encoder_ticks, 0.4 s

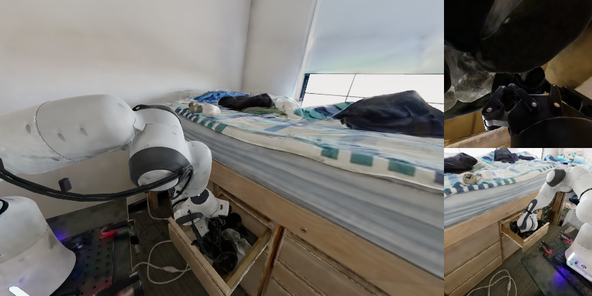R joints -22 73 23 -112 -6 207 -16, 609 79 -563, 47 27 -84, -9 96 26, 67. Camera 253 -428 120, 52 76 -39, 84 -54 6
1797,2878,2308,770,1977,4403,1868,67

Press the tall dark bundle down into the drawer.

1792,2826,2306,705,1990,4417,1874,66
